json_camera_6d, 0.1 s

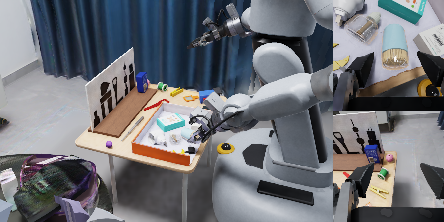R 105 -294 1545, -86 31 40, 26 -42 87, 73. L 101 87 1260, -39 30 87, 63 -61 48, 69. Camera 756, -1 -86 -51
{"right": {"position": [0.105, -0.294, 1.545], "rotation": [-0.433, -0.857, -0.280, 0.257, -0.415, 0.873], "gripper": 0.073}, "left": {"position": [0.101, 0.087, 1.260], "rotation": [-0.679, -0.733, -0.050, 0.625, -0.613, 0.484], "gripper": 0.069}}

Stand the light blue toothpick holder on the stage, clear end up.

{"right": {"position": [0.105, -0.294, 1.545], "rotation": [-0.434, -0.856, -0.280, 0.256, -0.416, 0.873], "gripper": 0.074}, "left": {"position": [0.099, 0.089, 1.264], "rotation": [-0.680, -0.731, -0.050, 0.624, -0.613, 0.485], "gripper": 0.068}}
